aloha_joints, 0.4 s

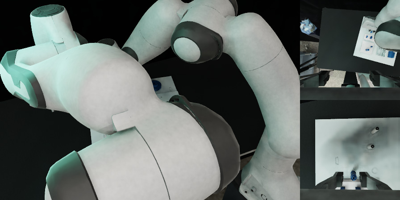R joints 37 42 -7 -107 9 149 84, 548 64 44, 1 0 -100, -27 -96 -1, 32. L joints 1 -39 -1 -158 0 120 45, 332 249 330, 2 1 -100, 0 -100 -1, 78. Camera -301 328 961, 61 -32 -72, -46 -89 0
[0.010, -0.684, -0.016, -2.756, 0.000, 2.090, 0.785, 1.00, 0.638, 0.725, -0.118, -1.871, 0.157, 2.598, 1.474, 0.41]

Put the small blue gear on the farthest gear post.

[0.010, -0.684, -0.016, -2.756, 0.000, 2.090, 0.785, 1.00, 0.546, 0.579, -0.153, -2.030, 0.154, 2.593, 1.342, 0.43]
